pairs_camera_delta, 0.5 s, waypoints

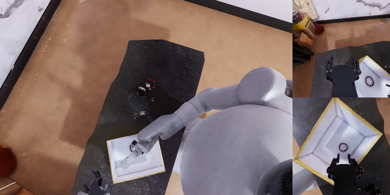R -60 301 846, -28 43 86, -73 -68 10, 33. L -287 418 729, -71 -27 65, 48 -86 18, 69. Camera 1021, 0 -18 -98

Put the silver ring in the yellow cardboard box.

R: position x=+48 y=-133 z=+12 rotation rx=+3.1 ry=+10.9 rz=+12.8 grip=+1 | L: position x=+0 y=+0 z=+0
